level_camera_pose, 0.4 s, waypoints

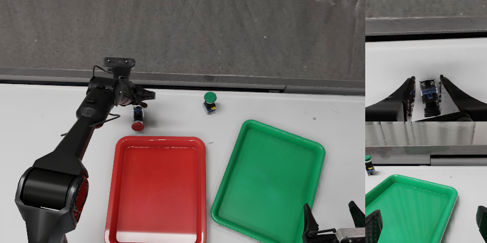R 315 753 164, -6 25 97, 100 2 6, 97. L -163 780 493, 5 86 51, 100 0 -10, 26. Camera 898, -2 89 46, 100 2 0
R579688291494525597600502506097 L459695373505586551600500490026

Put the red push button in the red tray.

L461698359499591542600500501072
